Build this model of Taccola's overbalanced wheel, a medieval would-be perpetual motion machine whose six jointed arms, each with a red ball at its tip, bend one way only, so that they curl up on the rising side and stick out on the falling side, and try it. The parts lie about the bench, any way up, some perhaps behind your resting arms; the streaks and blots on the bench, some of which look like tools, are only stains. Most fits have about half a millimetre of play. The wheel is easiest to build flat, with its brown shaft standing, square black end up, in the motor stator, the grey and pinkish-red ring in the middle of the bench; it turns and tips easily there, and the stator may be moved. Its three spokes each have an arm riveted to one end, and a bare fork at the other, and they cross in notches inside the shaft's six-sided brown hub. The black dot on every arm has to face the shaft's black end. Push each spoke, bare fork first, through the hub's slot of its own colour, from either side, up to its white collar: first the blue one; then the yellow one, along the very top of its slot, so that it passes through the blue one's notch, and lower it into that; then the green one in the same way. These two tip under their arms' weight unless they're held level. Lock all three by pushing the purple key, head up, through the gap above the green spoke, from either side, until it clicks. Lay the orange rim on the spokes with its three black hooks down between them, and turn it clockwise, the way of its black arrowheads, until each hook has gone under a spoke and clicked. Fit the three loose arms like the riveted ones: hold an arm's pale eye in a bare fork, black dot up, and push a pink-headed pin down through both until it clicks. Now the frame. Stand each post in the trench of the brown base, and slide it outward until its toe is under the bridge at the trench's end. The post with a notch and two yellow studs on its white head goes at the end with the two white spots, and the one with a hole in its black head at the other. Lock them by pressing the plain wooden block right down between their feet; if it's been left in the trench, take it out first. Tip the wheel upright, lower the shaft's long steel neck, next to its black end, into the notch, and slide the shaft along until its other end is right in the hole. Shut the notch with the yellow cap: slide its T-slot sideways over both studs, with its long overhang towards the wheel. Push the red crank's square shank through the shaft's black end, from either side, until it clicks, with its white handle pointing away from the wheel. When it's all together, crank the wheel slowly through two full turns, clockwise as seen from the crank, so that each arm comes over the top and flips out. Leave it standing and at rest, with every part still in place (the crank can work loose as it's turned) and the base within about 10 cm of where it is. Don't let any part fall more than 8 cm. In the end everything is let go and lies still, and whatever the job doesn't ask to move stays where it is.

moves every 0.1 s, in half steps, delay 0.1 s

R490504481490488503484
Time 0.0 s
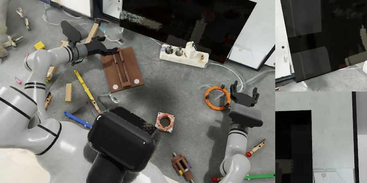C568 R602718342536525590593502462066e551680220 L475721391559558556569499428066e426682292

R481506460480474504484
R502504431478476493490
R510504425484484495500
R478512430485480501500
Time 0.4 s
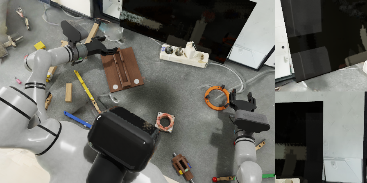C568 R598719334522536591597502476051e571669210 L475721391559558556569499428066e426682292

R488508456489488501500
R490506456492492502500
R475504445493488504500
R474510430488484504500
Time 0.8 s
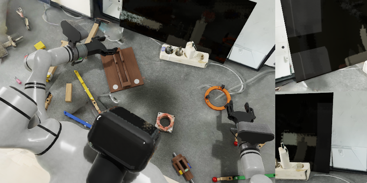C568 R593720324512543590599502485051e576662201 L475721391559558556569499428066e426682292

R484508454492490502500
R484506454494492501500
R474506443492488502500
R472512431488486504500
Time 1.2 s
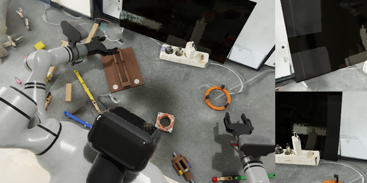C568 R589722313504548588600503494051e574658193 L475721391559558556569499428066e426682292

R484506457495490503500
R483506455495490503500
R475510441491490505500
R471512429490488503500
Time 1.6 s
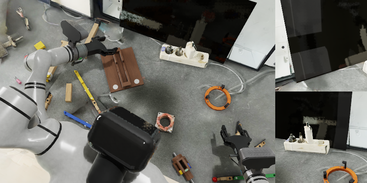C568 R584723302495552585600505502051e572654187 L475721391559558556569499428066e426682292

R482506458495492503500
R481506456495492503500
R476506443493488504500
R471510429489486506500
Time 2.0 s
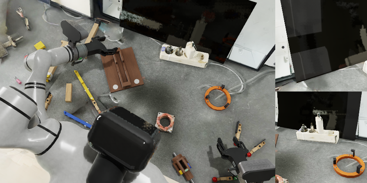C568 R579725291488556582599507510051e569650182 L475721391559558556569499428066e426682292

R485506456495492503500
R485508456495492503500
R476508443493488504500
R472510431490486503500
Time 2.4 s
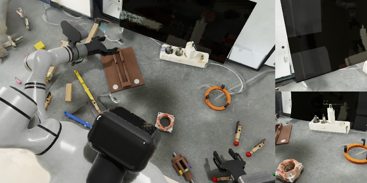C568 R574726281480559578598510517051e567647179 L475721391559558556569499428066e426682292

R485506456493492504500
R484506454493490504500
R478506442493486504500
R472510431491484505500
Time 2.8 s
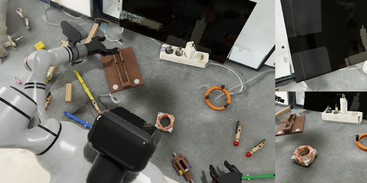C568 R570727272473562573596513524051e567643176 L475721391559558556569499428066e426682292

R484506457495490503500
R485504460493490504500
R482506453493486504500
R481508451493486504500
